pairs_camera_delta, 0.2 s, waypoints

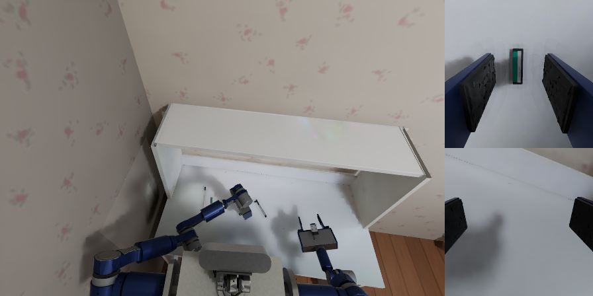R 445 364 1141, 6 -48 88, 97 -19 -17, 86. L 115 357 1257, 15 56 81, 43 70 -57, 39. Camera 1240, 1 -63 -78

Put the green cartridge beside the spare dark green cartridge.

R: position x=+0 y=+0 z=+0 | L: position x=+1 y=+2 z=+4 rotation rx=+0.0 ry=+0.0 rz=-0.1 grip=-1
